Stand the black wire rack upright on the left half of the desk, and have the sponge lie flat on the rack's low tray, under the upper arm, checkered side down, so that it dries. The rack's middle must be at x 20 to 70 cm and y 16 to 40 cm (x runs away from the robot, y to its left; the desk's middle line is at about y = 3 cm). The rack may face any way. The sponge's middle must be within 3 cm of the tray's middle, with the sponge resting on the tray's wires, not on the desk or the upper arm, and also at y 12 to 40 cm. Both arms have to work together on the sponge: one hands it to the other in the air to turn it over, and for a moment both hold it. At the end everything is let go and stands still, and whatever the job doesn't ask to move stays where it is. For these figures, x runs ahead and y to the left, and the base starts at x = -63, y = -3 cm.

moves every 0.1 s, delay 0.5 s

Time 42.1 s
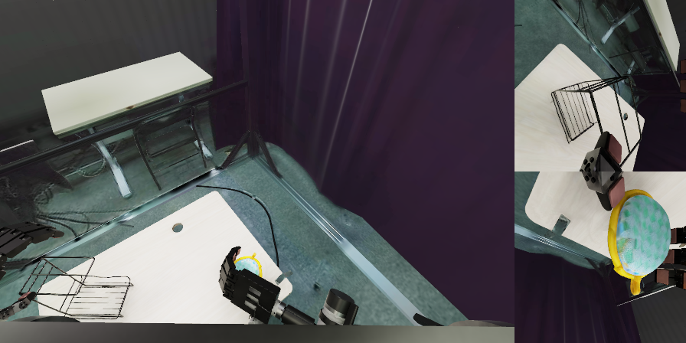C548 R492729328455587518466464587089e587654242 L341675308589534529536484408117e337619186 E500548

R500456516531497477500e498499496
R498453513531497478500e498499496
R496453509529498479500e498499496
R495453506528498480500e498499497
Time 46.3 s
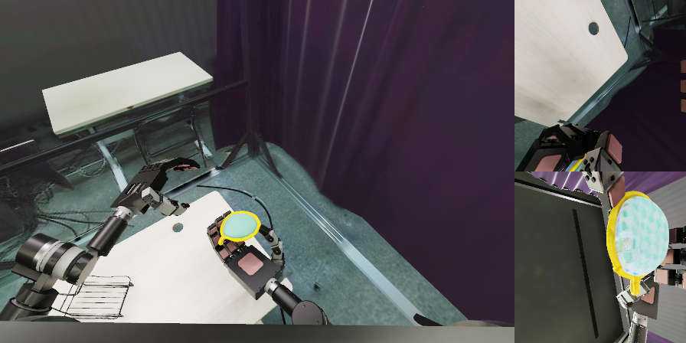C548 R492669345513486598404474509089e584653237 L447658363597503522520443420117e360651248 E500548

L525501477497508510500e508490532
L518502479498507509500e506490527
L513503482498506507500e505491522
L508504486499505507500e504492518
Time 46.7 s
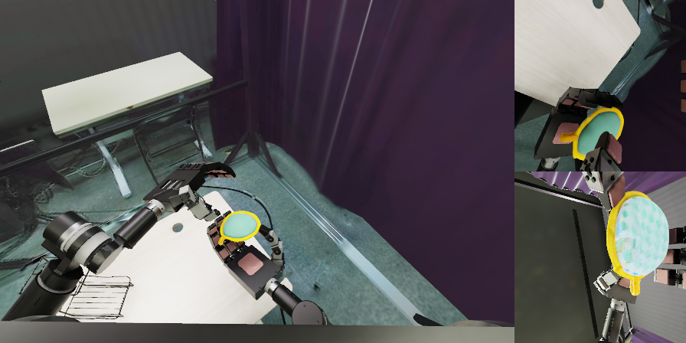C548 R492669344513486598404474509089e584653237 L469656352599516505514438423117e364649266 E500548

L505502490500503505500e503494513
L503500495500501503500e502496507
Le501498503
hold
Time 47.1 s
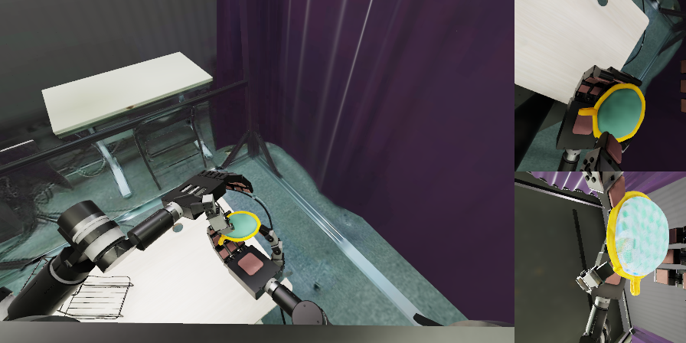C548 R492669344513486598404474509089e584653237 L478658343595529493514436424117e367645278 E500548

hold
hold
hold
L500505498
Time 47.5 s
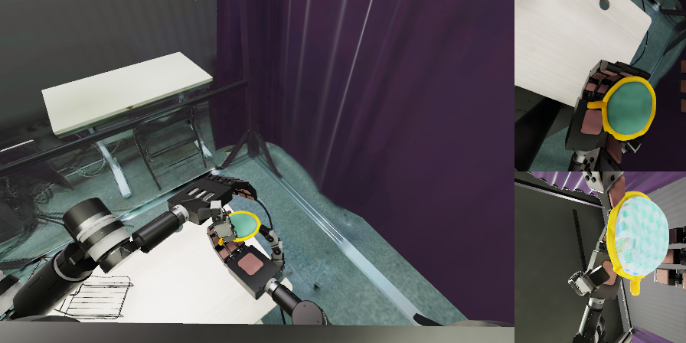C548 R492669344513486598404474509089e584653237 L479658340593534491516437424117e368644282 E500548

L500509496
L500510495
L500509496500500499500
L500507497
L500507497
L500506497
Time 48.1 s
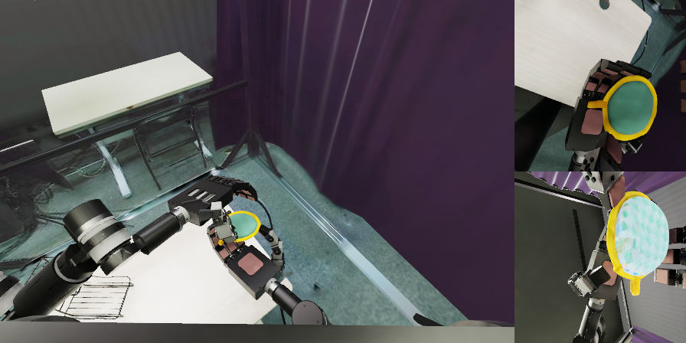C548 R492669344513486598404474509089e584653237 L479660339593534491515437424117e368644281 E500548

L500506497
L500505498e501505490
L500505498e501505490
L500504497
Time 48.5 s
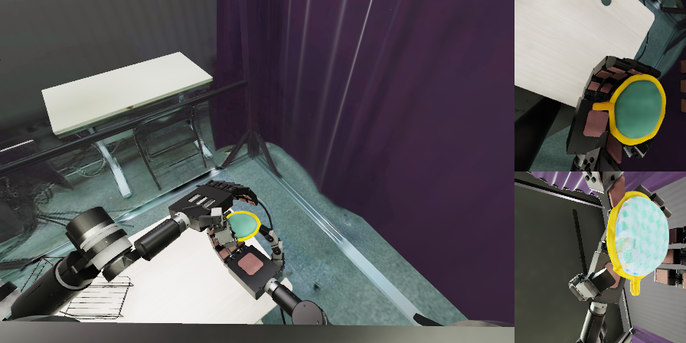C548 R492669344513486598404474509089e584653237 L479664338594533491515437424117e367646278 E500548

L500503498
L501503500
L501503501
L501503500
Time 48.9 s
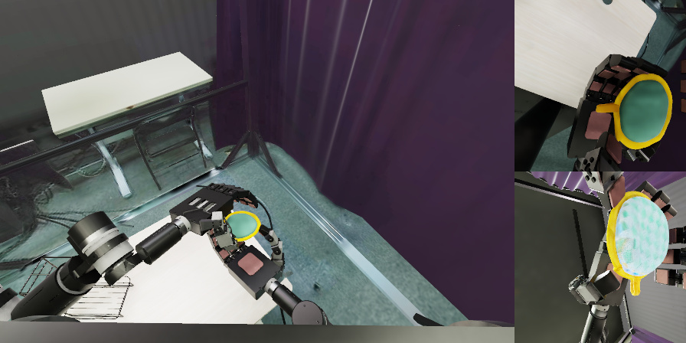C548 R492669344513486598404474509089e584653237 L480666337594533491515437424117e367647275 E500548

L501503500
hold
L500501501500500499493
L501501501500500499493
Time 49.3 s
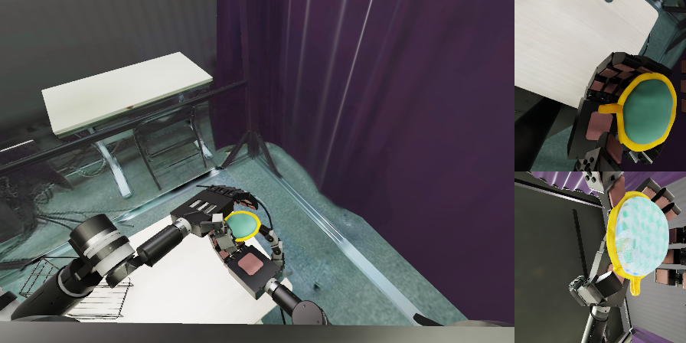C548 R492669344513486598404474509089e584653237 L480667337594533491515437424117e367648274 E500548

L501501501
L501501502
L501501502
L501500502
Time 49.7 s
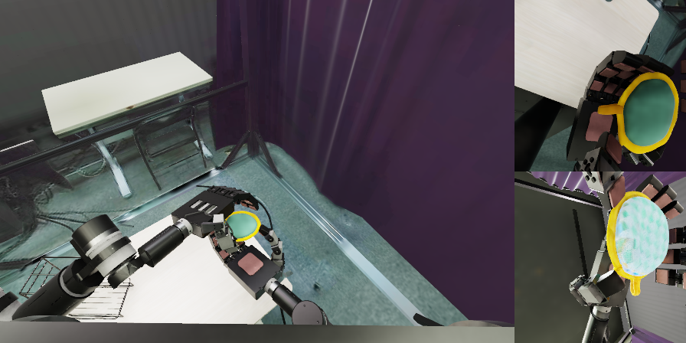C548 R492669344513486598404474509089e584653237 L480668337594533491514437424110e367648274 E500548

L501500502
L501501502
L501501502
hold
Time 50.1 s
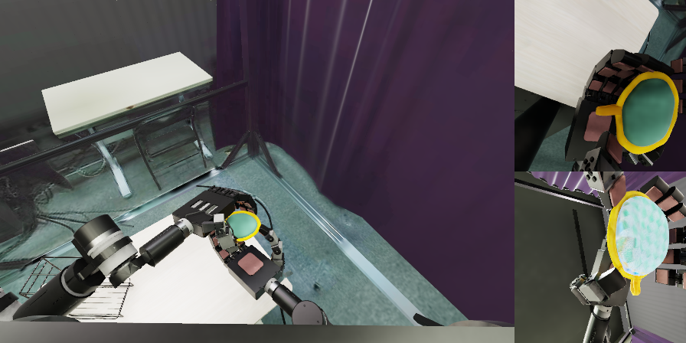C548 R492669345513486598404473509089e584653237 L481668337594533491514437424110e368648274 E500548

L500500501500500500488
L499500501500500500488
hold
hold
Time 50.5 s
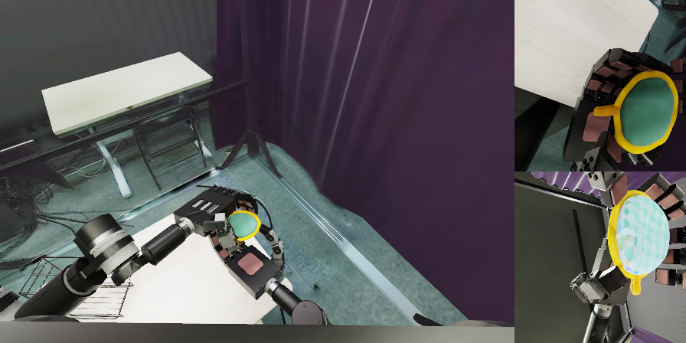C548 R492669345513486598404473509090e584653237 L481669338594533490514437424110e368648274 E500548

hold
hold
hold
hold
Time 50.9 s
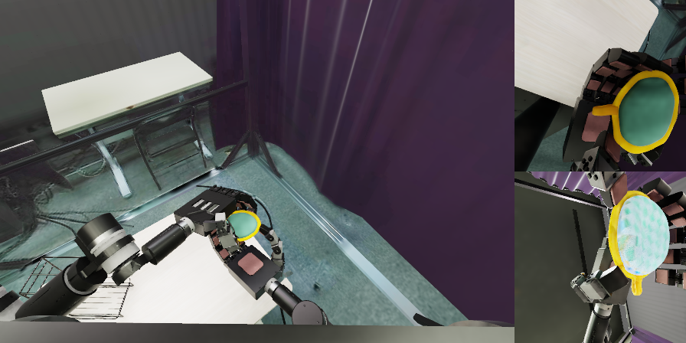C548 R492669345513486598404473509090e584653237 L481669338594532490514437424098e368648275 E500548

hold
hold
hold
L500500501500500500491
L500500501500500500491
L499500500
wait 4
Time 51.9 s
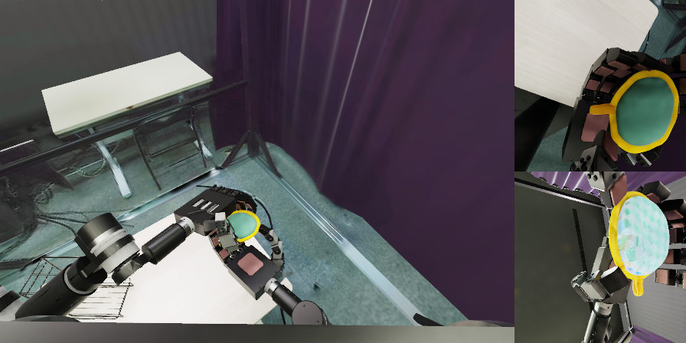C548 R491669344513486598404473509089e584653237 L481669338594532490514436424089e368648275 E500548

hold
hold
R500500500500500500515
R500500500500500500515
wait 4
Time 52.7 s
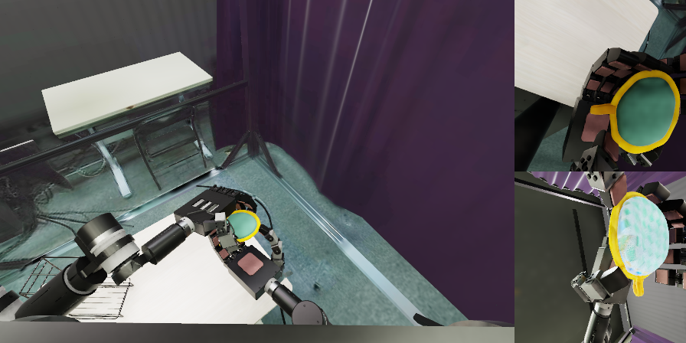C548 R491669344513486598404474509100e584653237 L481669338594532490514437424089e368648275 E500548

R500500497
R500500494
R501500493
R501500493
R500501496
R499502498500500500508
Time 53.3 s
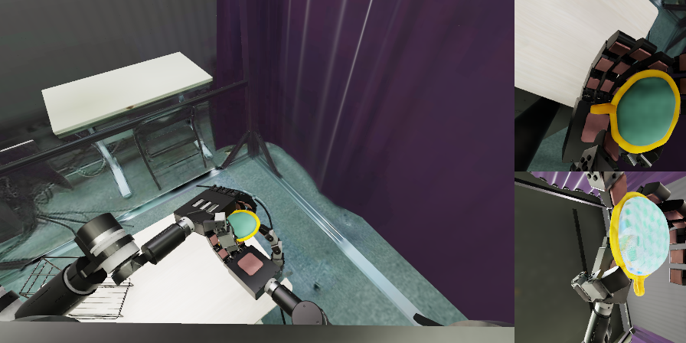C548 R491669344513486598404474509104e584653237 L481669338594532490514437424089e368648275 E500548

R499503498500500500508
R500504497
R500503497
R499503498
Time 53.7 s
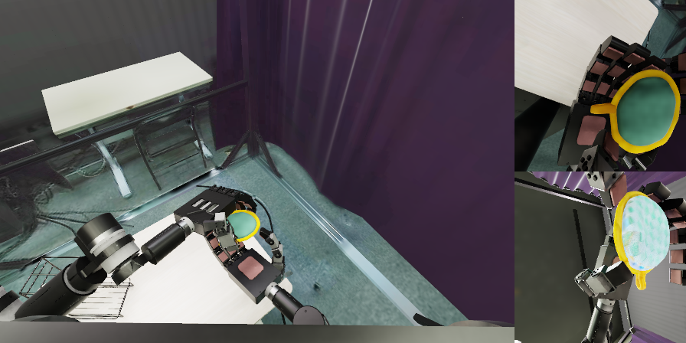C548 R492669341513486598404473509104e585654235 L481669338594532490514437424089e368648275 E500548

R499503499
R499502499
R500501498
R500501498
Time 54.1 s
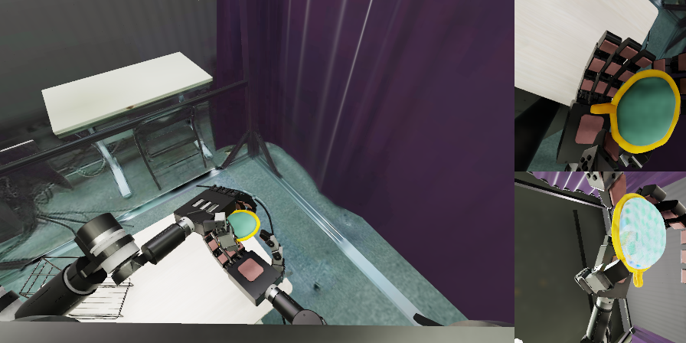C548 R492671340513486598404473509112e586654236 L481669338594532490514437424089e368648275 E500548

R500502499
R499502499
R499501499
R499501499
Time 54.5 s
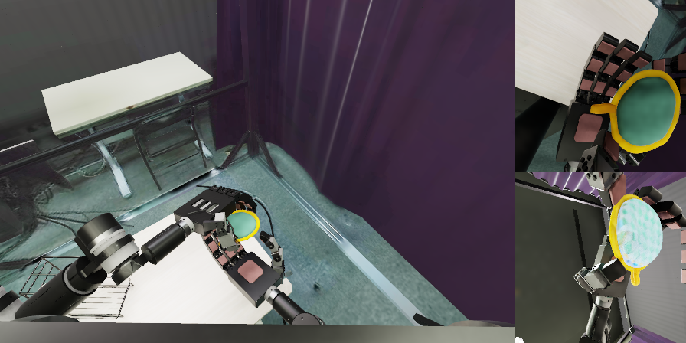C548 R492672340513486598404474509112e587654238 L481669338594532490514437424089e368648275 E500548

R500502498
R500502498
R499502499
R499501499
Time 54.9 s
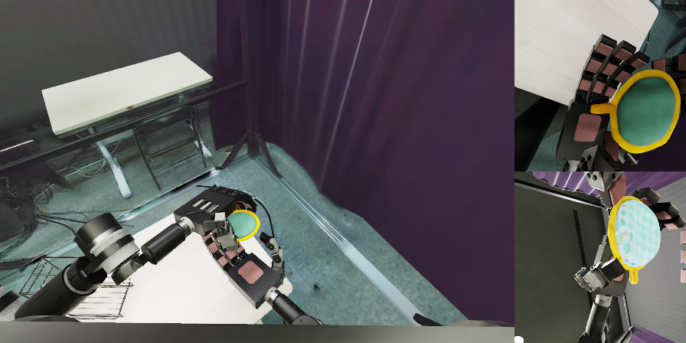C548 R492673340513486598404473509112e588655238 L481669338594532490514437424089e368648275 E500548

R499501499
hold
hold
hold
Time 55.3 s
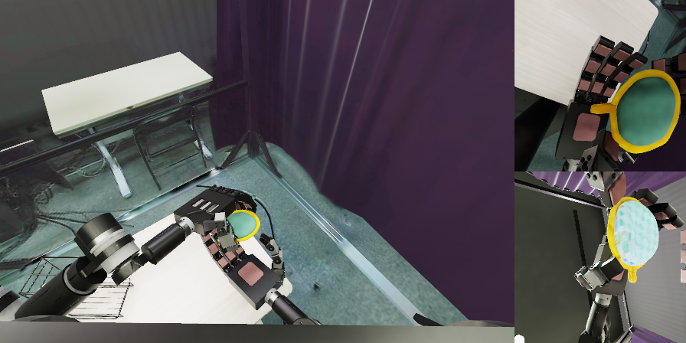C548 R492674339514486598404473509112e588655239 L481669338594532490514437424089e368648275 E500548

hold
R513509497499501498500e509502493
R545530490498502495500e533507483
R578550481496504492500e558509473
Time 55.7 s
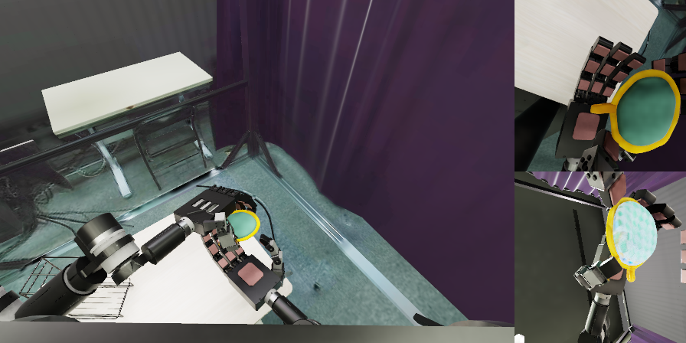C548 R492674339513486598404474509112e590655239 L481669338594532490514437424089e368648275 E500548

R591554471496503489500e570505466
R585544469496502491500e565499467
R555527476498501493500e543496478
R521510489499500497500e516498491
R504501498
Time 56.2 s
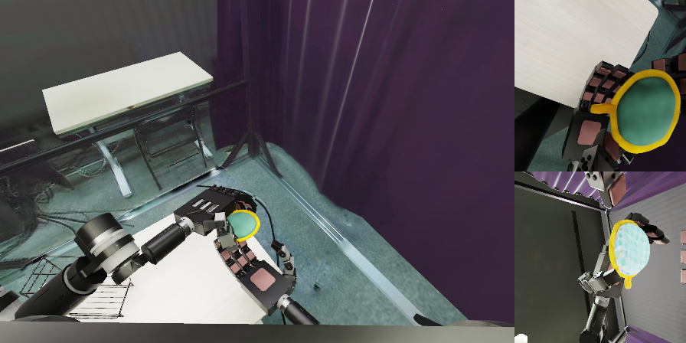C548 R510686334515488598403481513112e601656233 L481669338594532490514437424089e368648275 E500548

hold
hold
hold
L499501501500499501500e502501499
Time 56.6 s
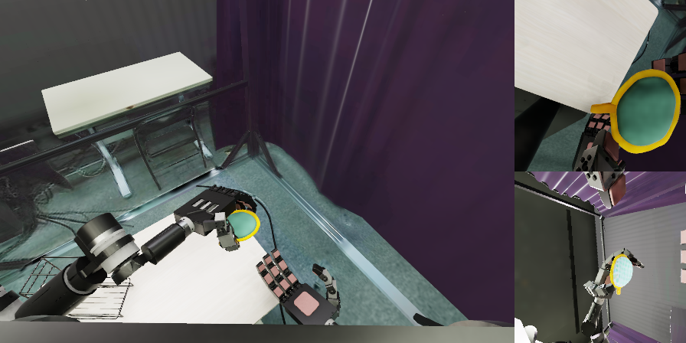C548 R534699324516490598402491516112e620657223 L481669338594532490514437424089e368648275 E500548

L497504503500497501500e501502496
L493509505500496500500e499502493
L488516507499494500500e498503490
L483521509498492501500e499504488
L480524510498490502500e499505485
